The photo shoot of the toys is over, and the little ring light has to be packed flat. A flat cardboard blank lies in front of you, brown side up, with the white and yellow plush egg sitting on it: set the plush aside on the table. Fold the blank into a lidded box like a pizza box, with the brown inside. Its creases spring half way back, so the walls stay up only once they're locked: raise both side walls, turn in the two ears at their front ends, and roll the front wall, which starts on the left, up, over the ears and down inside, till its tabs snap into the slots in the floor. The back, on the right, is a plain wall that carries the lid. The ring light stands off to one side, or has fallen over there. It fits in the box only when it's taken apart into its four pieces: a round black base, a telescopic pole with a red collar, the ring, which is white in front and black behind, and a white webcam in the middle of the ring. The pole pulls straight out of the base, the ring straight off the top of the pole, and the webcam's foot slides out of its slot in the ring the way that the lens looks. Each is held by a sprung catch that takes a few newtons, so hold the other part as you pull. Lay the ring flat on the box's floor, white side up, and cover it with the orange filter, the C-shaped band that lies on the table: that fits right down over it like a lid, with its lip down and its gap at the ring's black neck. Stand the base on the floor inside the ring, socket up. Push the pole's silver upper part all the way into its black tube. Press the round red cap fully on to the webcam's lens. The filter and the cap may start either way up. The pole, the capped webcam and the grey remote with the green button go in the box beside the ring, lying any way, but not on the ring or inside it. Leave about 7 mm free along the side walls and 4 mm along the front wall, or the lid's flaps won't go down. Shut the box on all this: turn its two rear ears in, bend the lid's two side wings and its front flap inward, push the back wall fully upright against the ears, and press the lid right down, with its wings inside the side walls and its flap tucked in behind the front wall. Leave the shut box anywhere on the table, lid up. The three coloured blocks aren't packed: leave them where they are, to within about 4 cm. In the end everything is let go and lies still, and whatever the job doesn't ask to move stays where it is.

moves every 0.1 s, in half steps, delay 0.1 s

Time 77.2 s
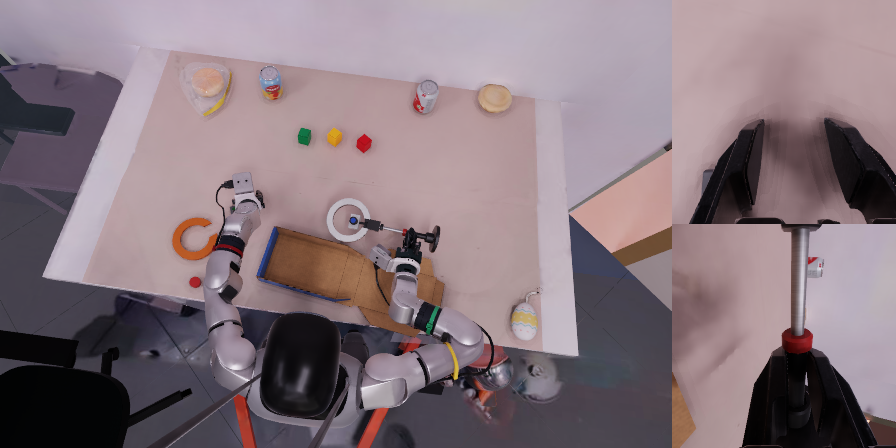C569 R552736339519527594503404527013e570705270 L444760372485571569597499523043e444712299

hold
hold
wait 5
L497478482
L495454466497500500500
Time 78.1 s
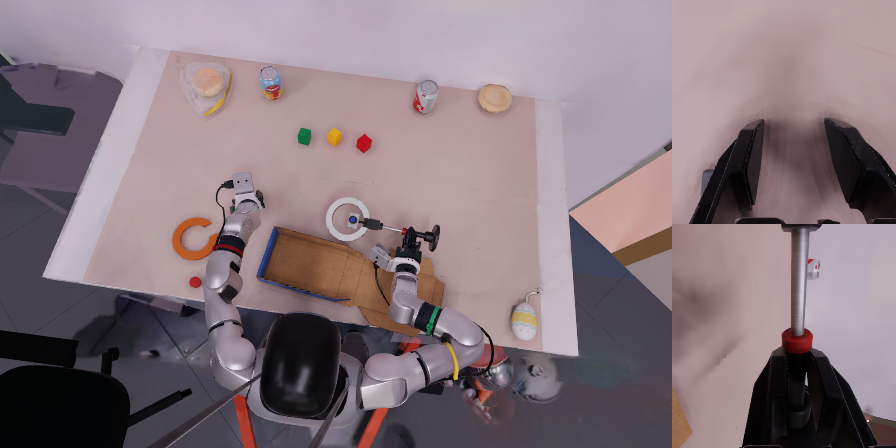C569 R552735339519526595503403526013e570705269 L443759372484570569597500523043e443712298

L484460445491500494500
L490476440488502491500
L485490446490500490500
L488496457493500490500
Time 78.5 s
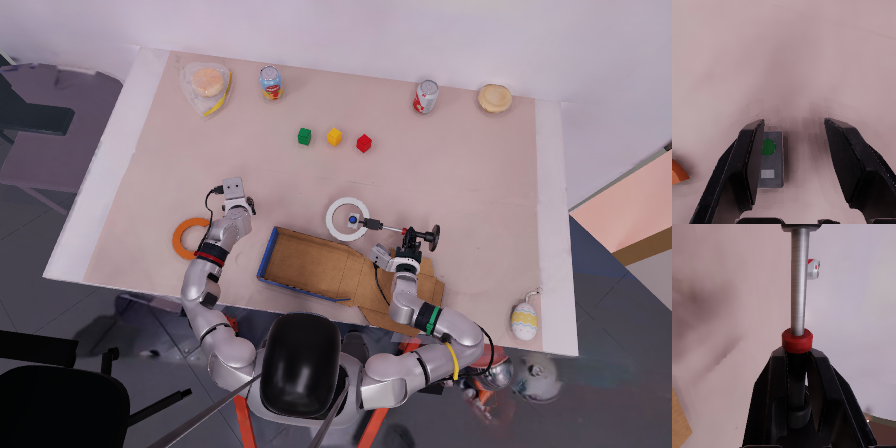C569 R552735339519526595503403526013e570705269 L438754363483574565597501524043e432711293

L489502466493500490500
L486502471494500492500
L489502478495498494500e491516484
L494506489e500522490
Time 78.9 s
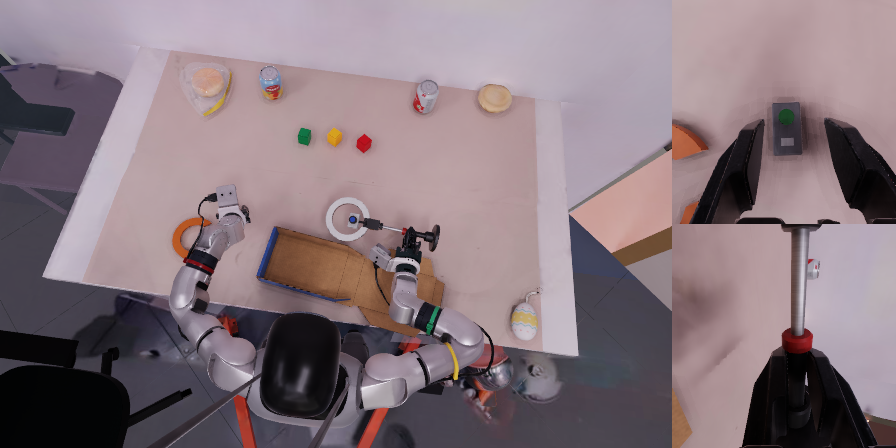C569 R552735339519526595503403526013e570705269 L436755357486577562597499523043e427712289

L494508499
L489506506
L490514503
L491516502
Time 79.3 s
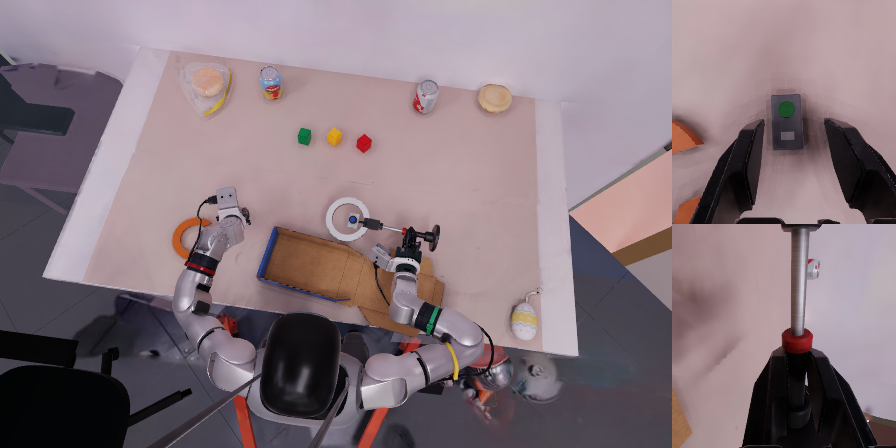C569 R552735339519526595503403526013e570705269 L436757357487578562597499523043e428714288

L493518500
L494514499
L493510498
L495504496
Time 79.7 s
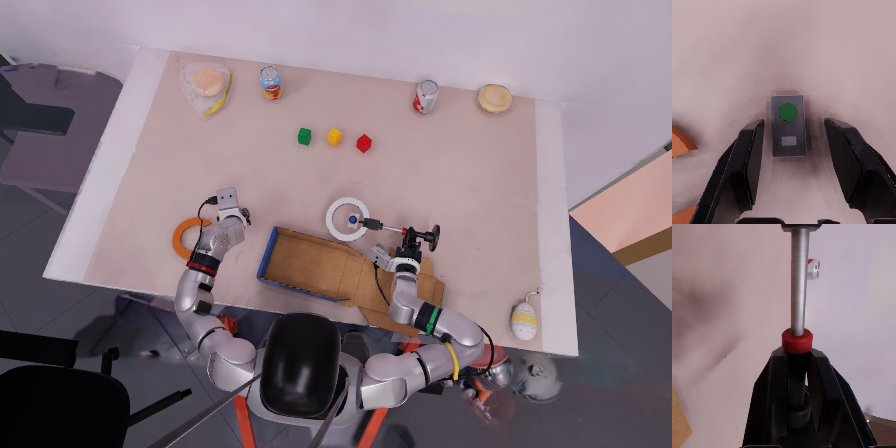C569 R552735339519526595503403526013e570705269 L436759358487577562597498523043e429715288

L495504496
L496504498
L496504498
L496502498
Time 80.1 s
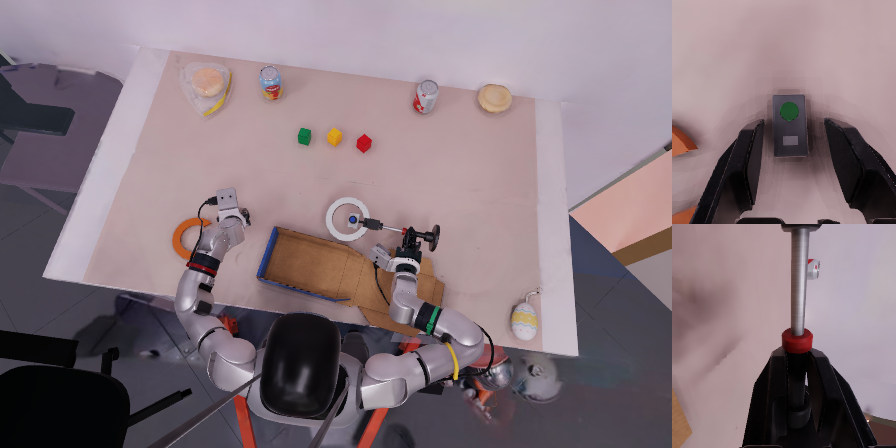C569 R552735339519526595503403526013e570705269 L436760358486578562597498524043e429715288

hold
hold
hold
hold
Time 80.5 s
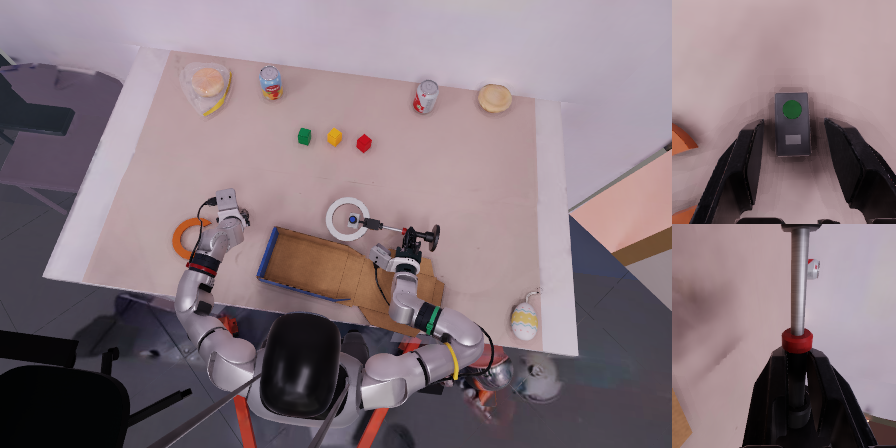C569 R552735339519526595503403526013e570705269 L435760357486578561597498524043e429715288

hold
L500498500500500500460
L500498500500500500460
L500500500500500500471
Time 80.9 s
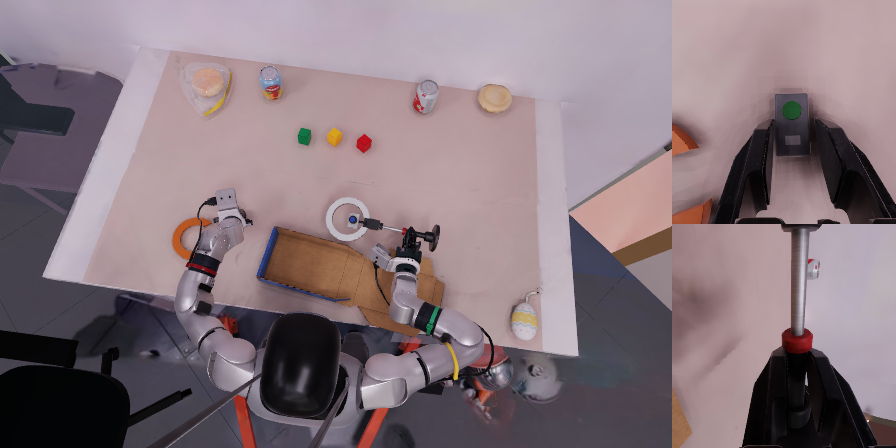C569 R552735339519526595503403526013e570705269 L435760357486578561597498524029e429715288

L500500500500500500478
L500500500500500500478
L500500500500500500478
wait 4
L503460490500502500490
L507420482500504500490
